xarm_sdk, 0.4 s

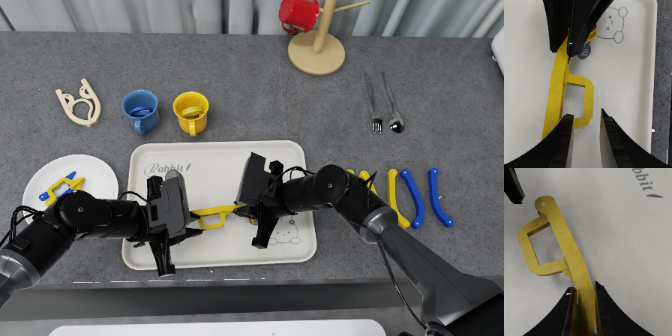R 274 -47 65, 16 65 -74, 97 -26 -2, 12. L 233 43 89, 19 -67 -72, -98 -17 -10, 21. Camera 12 -16 745, 45 -7 -89, -5 -100 6
right.set_servo_cartesian([274.0, -46.8, 65.0, -178.6, -42.0, 73.9])
right.set_gripper_position(100)
left.set_servo_cartesian([233.3, 42.5, 89.0, -171.9, -43.6, -85.8])
left.set_gripper_position(177)

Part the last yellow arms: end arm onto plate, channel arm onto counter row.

right.set_servo_cartesian([274.1, -46.8, 65.1, -178.6, -42.1, 73.8])
right.set_gripper_position(0)
left.set_servo_cartesian([236.9, 29.6, 87.4, -177.3, -46.1, -80.3])
